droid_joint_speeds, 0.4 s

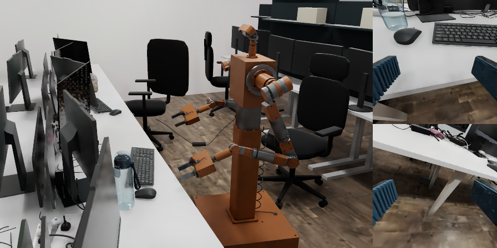R joints 70 -69 -85 -118 12 29 -9, 390 -393 58, 93 0 -36, 12 -94 31, 88. L joints -65 -89 104 -128 21 37 -18, 465 378 59, 93 -2 -38, -2 -100 1, 88. Torso joints 131. Base. Camera 701 1868 867, -16 -93 -34, -99 17 0

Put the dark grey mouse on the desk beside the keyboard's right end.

[0.00, 0.00, 0.00, 0.00, 0.00, 0.00, 0.00, 0.00, 0.00, 0.00, 0.00, 0.00, 0.00, 0.00, 0.00, 0.00, 0.000, 0.038, -0.030, -0.097]
